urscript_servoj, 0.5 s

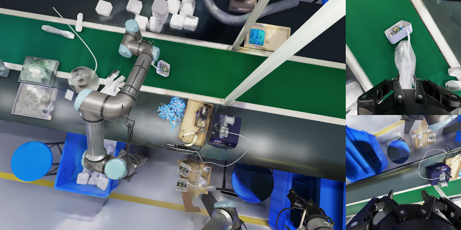R joints 45 -127 111 -95 -70 -42, 374 -442 428, 48 1 -87, -1 100 1, 88. L joints 103 -45 63 -108 -90 -65, 725 687 94, 0 0 -100, -98 21 0, 40. Camera 271 163 1338, 14 9 -99, 50 -87 0
servoj([0.7790, -2.2143, 1.9407, -1.6612, -1.2159, -0.7271]) # right
rq_move(0) # right
servoj([1.7953, -0.7856, 1.1017, -1.8900, -1.5725, -1.1318]) # left
rq_move(139) # left

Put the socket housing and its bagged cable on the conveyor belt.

servoj([1.8100, -0.7406, 1.1293, -1.9606, -1.5728, -1.1170]) # left
rq_move(255) # left
